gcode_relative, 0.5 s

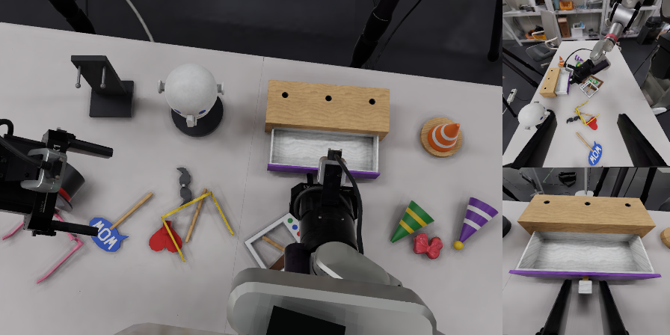R 341 -93 30, 76 4 -64, 4 -100 -1, 35. L 230 224 304, 2 -85 -52, -100 -2 -1, 88. Camera 129 11 934, 24 3 -97, 13 -99 0

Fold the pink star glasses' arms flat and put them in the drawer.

T1 G91 G1 X-30.0 Y-1.1 Z25.8 A0.0 B0.0 C0.0 S35.8
